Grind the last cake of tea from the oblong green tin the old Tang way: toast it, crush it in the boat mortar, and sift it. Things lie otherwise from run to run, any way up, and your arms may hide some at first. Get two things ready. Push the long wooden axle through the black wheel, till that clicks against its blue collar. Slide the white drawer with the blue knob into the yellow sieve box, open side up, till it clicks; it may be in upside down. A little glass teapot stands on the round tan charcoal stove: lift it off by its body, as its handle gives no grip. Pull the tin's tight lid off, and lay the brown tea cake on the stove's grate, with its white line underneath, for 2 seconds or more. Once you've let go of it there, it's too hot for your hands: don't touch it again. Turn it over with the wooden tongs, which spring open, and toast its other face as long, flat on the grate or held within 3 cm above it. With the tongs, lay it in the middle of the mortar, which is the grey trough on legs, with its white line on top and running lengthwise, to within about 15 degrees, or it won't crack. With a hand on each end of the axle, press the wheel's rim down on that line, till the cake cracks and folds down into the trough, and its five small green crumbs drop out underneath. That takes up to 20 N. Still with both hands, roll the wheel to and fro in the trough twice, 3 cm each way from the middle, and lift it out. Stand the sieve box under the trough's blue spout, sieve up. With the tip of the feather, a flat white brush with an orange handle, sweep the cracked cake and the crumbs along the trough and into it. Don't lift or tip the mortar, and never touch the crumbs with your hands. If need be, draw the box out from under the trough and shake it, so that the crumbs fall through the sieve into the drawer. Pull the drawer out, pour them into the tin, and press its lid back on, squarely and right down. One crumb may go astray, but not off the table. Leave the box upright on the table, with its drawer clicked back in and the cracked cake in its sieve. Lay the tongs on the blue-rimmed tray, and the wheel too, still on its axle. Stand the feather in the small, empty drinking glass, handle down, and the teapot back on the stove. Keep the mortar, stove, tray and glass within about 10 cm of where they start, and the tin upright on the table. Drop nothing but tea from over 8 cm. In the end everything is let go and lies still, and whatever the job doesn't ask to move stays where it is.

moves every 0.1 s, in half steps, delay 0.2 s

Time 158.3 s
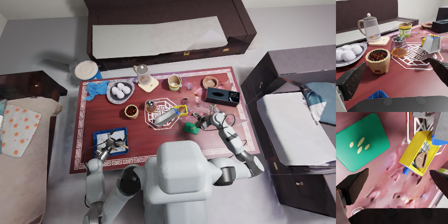C568 R555822363464587533438451562100e628759262 L413797336545526585588500453100e410745190

R461532593447538514500e427492648
R466536592446536511500
R469532580451532510500
R472528567458530511500e431460608
R485520547470522507500e463456578
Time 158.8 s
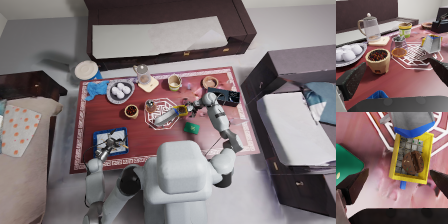C568 R539827383456590500470485594100e604765299 L413797336545526585588500453100e410745190

R499518532481514500500
R499508513491506499500
R498502503
hold
hold
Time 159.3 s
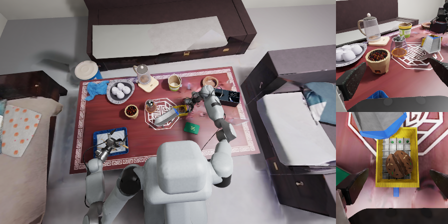C568 R536831392452587490484503599100e594759314 L413797336545526585588500453100e410745190

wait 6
R490514496
R480526494
R473542490
R474552489e493500503
R479552489e497496505
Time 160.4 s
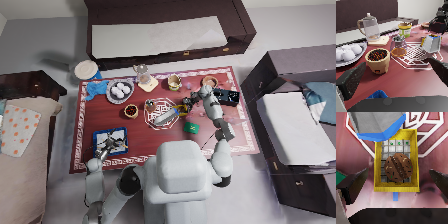C568 R533832392452587490484503599100e593759315 L413797336545526585588500453100e410745190

R486546492
R487532499
R485526498
R496516500
R500508500e505494503
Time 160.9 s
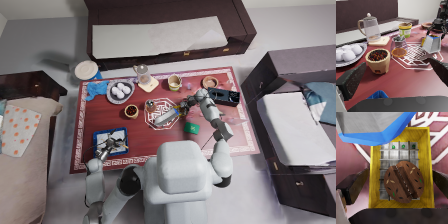C568 R527843390452587489484503599100e590759316 L413797336545526585588500453100e410745190

R502504501
R506502501
R503500502
R503500502
hold
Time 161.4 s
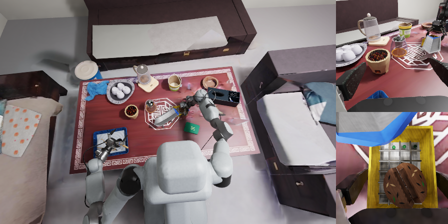C568 R526845390452587489484503599100e589759316 L413797336545526585588500453100e410745190

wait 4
R500500500501500503460 L518504502500500500460
R500500500501500503460 L533506504501502498460
R501502498500500500460 L575514509501504498460
R501504498500500500460 L604520515503506499465
R501504498500500500460 L636522516504510498477
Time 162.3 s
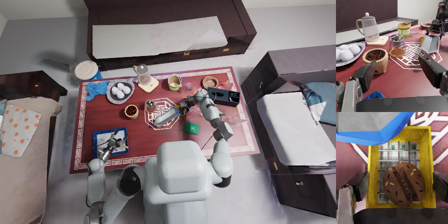C568 R527844391451587490484502599086e590759316 L417799336545526585588500453066e411746190

R501504498500500500460e510488506 L641522520504510498487
R513500506e511480512 L645520520503510495500
R529498514 L645522520502508497500
R545490526 L645524520502508497500
R555484532 L646522518503510495500
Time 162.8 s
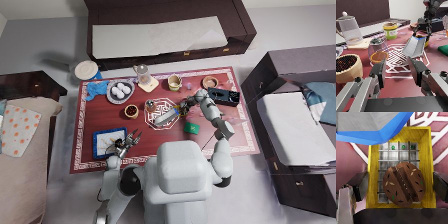C568 R527844391451586490484502599086e591757317 L448806340551525583585501447037e418754191

R552460535 L644522519502510497500
R547442534 L643524521502508497500e561554526
R527414524 L641526520502508497500e564552530
R511396512e549460505 L641528520502508497500
R498384503e553456502 L639528519502508497500
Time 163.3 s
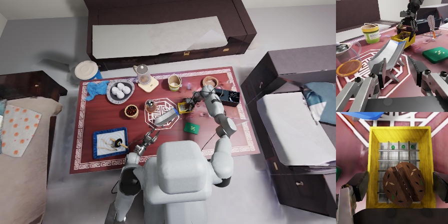C568 R540836397452587489484504599086e594751321 L484813344557523579581501441037e430766197

R497384501 L642530518502508497500
R494386499 L638530518501508498500e526540556
R496384500 L635528518501510498500e515538563
R497384501502500501490e539444505 L600524525500508500500
R496384502502504501490e542438505 L563518535
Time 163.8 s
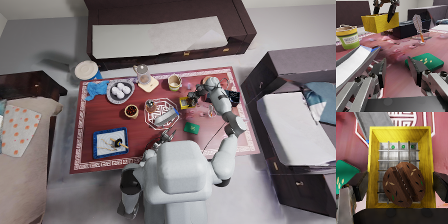C568 R541810397452587489485504599086e605742320 L517821349562520576578501437037e442776207

R502400504504522498490 L532510536e486520553
R500408500503540499490 L524508529e471516550
R502428485502554501490 L514506511
R504446472502560501490e606390436 L508504503
R511474448503562499490e616268436 Le471500517
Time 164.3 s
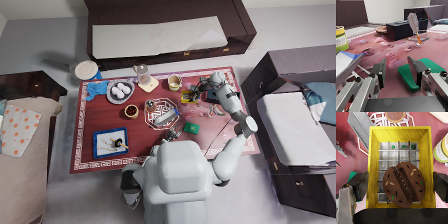C568 R541785398450587501508503600086e617730317 L530824356563520575576500435037e442782219

R537494433499572494490e598234429 Le464500520
R563522419494592494490e575264417
R583546408490608494490e565340406
R590576408485618493490e550408420
R586596408484622495490e531458446 Le476498516
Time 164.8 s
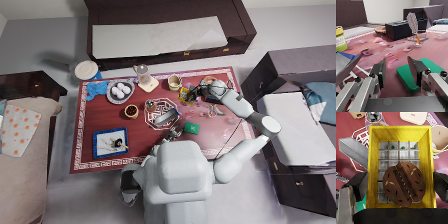C568 R536776394451583524543499590086e632705308 L531824356564520574576500435037e438782222

R571614412483622494490e508492486 Le472498518
R565626418483622494490e485518524
R559634421483618494490
R549638422481612493490e444560578
R532628430484600495490e429574588
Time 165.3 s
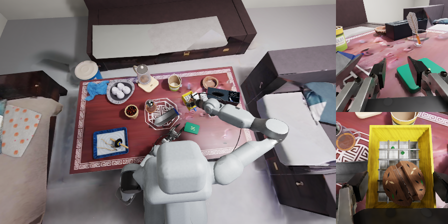C568 R543788390473582550590504542086e635698304 L531824356564521574576500435037e435782224

R506602452491580499490e422578579 Le484498511
R498580477497568501490 Le480498513
R504574490500566500490
R503568492500560500490
R504560493500552500490
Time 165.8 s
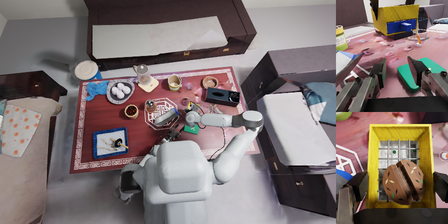C568 R549813380515587548594503466086e619713322 L530824356563521575576500435037e433781225

R501538498500536500490
R500524500500522500490
R500510504502510501490
R499504502 Le490498508
Le490498508
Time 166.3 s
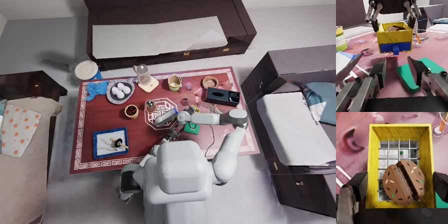C568 R550824379530587540577502437086e607723328 L531824356564521574576500435037e432781226

R498498503
R498498503
R498500503
hold
hold
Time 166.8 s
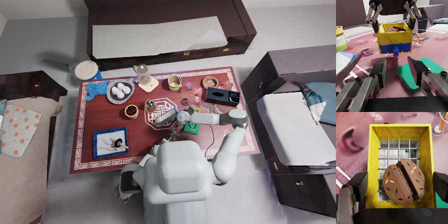C568 R550824379530587540577502436086e606724328 L531824356564521574576500435037e431781227

hold
hold
hold
hold
hold
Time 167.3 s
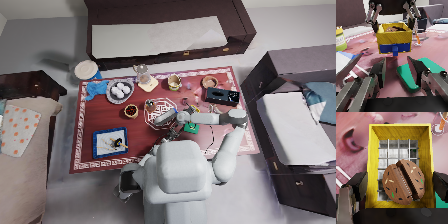C568 R550825379530587540577503436086e606724328 L531824356564521574576500435037e431781227

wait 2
L510502511
L521506523
L533508535
L537512539499498502500
L535512538
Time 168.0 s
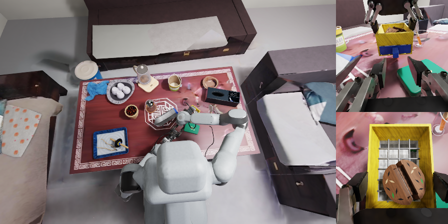C568 R550825379530587540577503436086e606724328 L533825359563520575576500435037e433783229

L533510535e513512548
L522510528e499506547
L520510522
L510508511499502502464
L505502503500500500464
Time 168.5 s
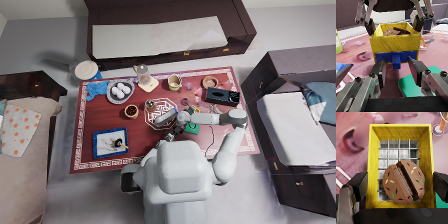C568 R550825379530587540577503436086e606724328 L540827367563521575577500436037e438786238

L503500499500500500475
L503500499500500500488
L503500499500500500488
L501500498500500500488
L501500498
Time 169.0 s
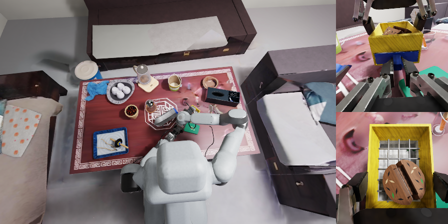C568 R550825379530587540577503436086e606724328 L541827368563521575577501436013e439786240

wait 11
L495500492
L488500485
L472500466
L460500454e450482471
L452500444e443476462
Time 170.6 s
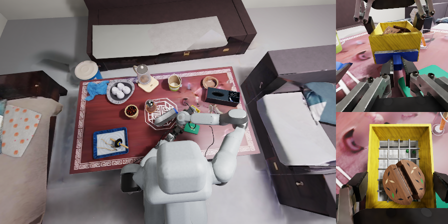C568 R550825379530587540577503436086e606724328 L539827366563521575577501436013e437785238

L453498443
L452498442
L451498443
L449498442
L449498442
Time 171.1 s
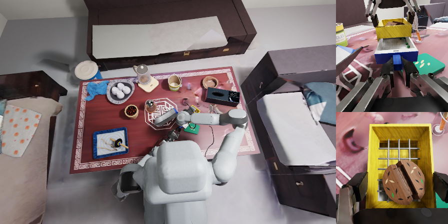C568 R550825379530587540577503436086e606724328 L528827353563521575577501436013e425779229

L451500434500514500490
L454502426498528499490
L450506422500544500490
L451508415502554501490e423452529
L447514419502558504490e436460538
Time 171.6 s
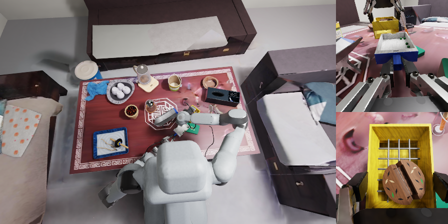C568 R550825379530587540577503436086e606724328 L518828335573521565566499425013e410769223

L445514421502556501490
L453502443513546510490
L464496459522534521490
L486468482538520531490
L500450500549512535490
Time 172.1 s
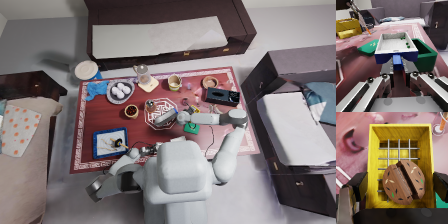C568 R550825379530587540577503436086e606724328 L509830313594523526526506403013e396759230

L511438505552510537490e476458471
L516440501552512537490e482464472
L522440499552514535490
L524446499550518536490
L528452496549522535490
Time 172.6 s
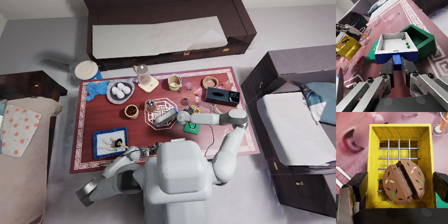C568 R550825379530587540577503436086e606724328 L509821312585544529503551414013e389749227

L532452494549524535490
L530464490549528531490
L531468489551530525490
L519486488544526516490
L516492486537522509490
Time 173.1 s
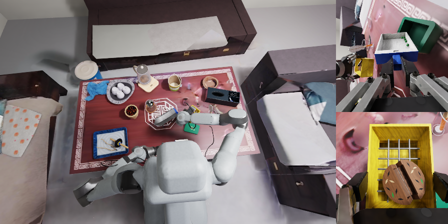C568 R550825379530587540577503436086e606724328 L515813310576555535467579448013e387746227

L507502485532520508490
L505506484531520507490
L502508485531520507490
L502508485531520507490e499494494
L501508484531520507490e499494494
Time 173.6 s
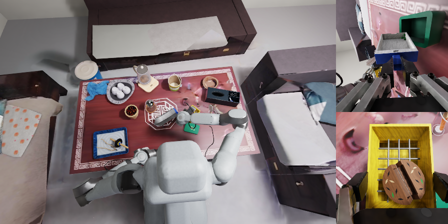C568 R550825379530587540577503436086e606724328 L518811307578550538454587482013e386745228

L501506487531518507490
L501506487531518507490
L500506486531518507490
L497506489524514508490
L497506493516510505490
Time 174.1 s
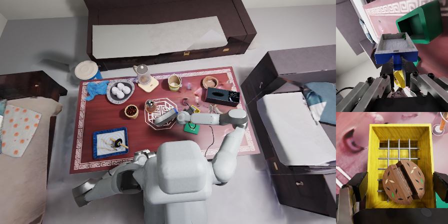C568 R550825379530587540577503436086e606724328 L519812303582543538448583519013e385744227

L498502499508504503490
L496502502
L497502505
L498500503
hold
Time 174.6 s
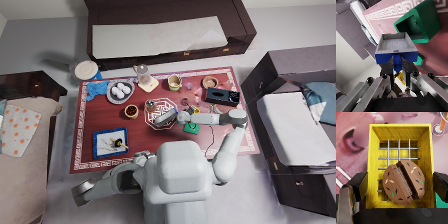C568 R550825379530587540577503436086e606724328 L519813301583542537447579530013e384743228

hold
hold
hold
hold
hold
